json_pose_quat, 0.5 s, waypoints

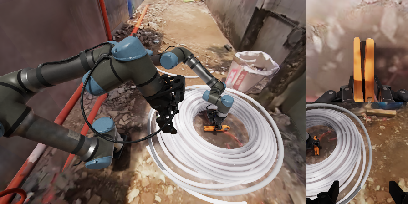R 380 -488 581, 50 2 -86, 3 -100 -1, 88. L 691 -70 60, 1 0 -100, -28 96 0, 35. Camera 372 -802 998, -17 68 -71, 97 24 0
{"right": {"position": [0.380, -0.488, 0.581], "rotation": [0.007, -0.965, -0.015, -0.261], "gripper": 0.088}, "left": {"position": [0.691, -0.070, 0.060], "rotation": [0.003, -0.140, 0.990, -0.001], "gripper": 0.035}}

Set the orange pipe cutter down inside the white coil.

{"left": {"position": [0.692, -0.070, 0.034], "rotation": [0.002, -0.139, 0.990, -0.001], "gripper": 0.026}}
